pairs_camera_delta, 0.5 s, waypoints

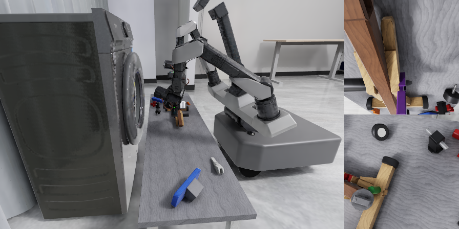R 30 -173 1343, -8 99 11, -40 -13 91, 39. L 14 -34 1082, 1 27 96, -100 -1 2, 27. Camera 770, -1 -93 -37

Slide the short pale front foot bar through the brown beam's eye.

R: position x=+4 y=-17 z=+94 rotation rx=+9.3 ry=+38.5 rz=+5.3 grip=-1 | L: position x=+0 y=+0 z=+0 rotation rx=+0.2 ry=+0.4 rz=+0.0 grip=+1
